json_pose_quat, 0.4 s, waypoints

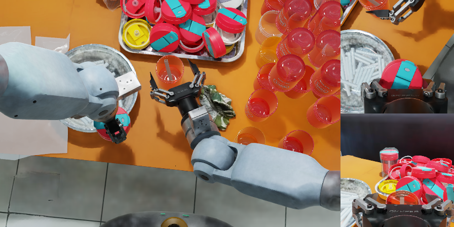R 545 28 119, 84 38 -37, 41 -91 -1, 100. L 384 157 136, 0 0 -100, -85 -52 1, 81. Camera 171 4 1228, 22 1 -98, 5 -100 0
{"right": {"position": [0.545, 0.028, 0.119], "rotation": [0.121, -0.810, -0.173, -0.547], "gripper": 0.100}, "left": {"position": [0.384, 0.157, 0.136], "rotation": [0.002, 0.872, -0.490, -0.001], "gripper": 0.081}}

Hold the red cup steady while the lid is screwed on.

{"right": {"position": [0.543, 0.026, 0.094], "rotation": [0.121, -0.809, -0.172, -0.549], "gripper": 0.104}, "left": {"position": [0.426, 0.121, 0.147], "rotation": [-0.001, 0.838, -0.546, 0.003], "gripper": 0.068}}
